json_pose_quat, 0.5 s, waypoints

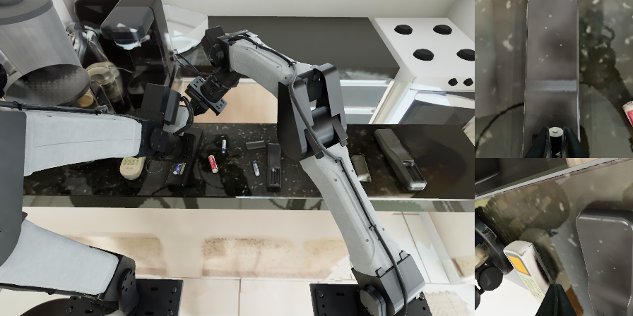R 437 155 79, -7 66 -75, -35 -72 -60, 0. L 332 165 54, 56 -6 -82, -12 -99 0, 10. Camera -84 8 550, 62 3 -78, 3 -100 -1
{"right": {"position": [0.437, 0.155, 0.079], "rotation": [0.340, -0.922, 0.156, 0.096], "gripper": 0.000}, "left": {"position": [0.332, 0.165, 0.054], "rotation": [0.016, 0.953, -0.057, 0.297], "gripper": 0.010}}

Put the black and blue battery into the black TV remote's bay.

{"left": {"position": [0.316, 0.166, 0.039], "rotation": [0.013, 0.960, -0.058, 0.275], "gripper": 0.004}}
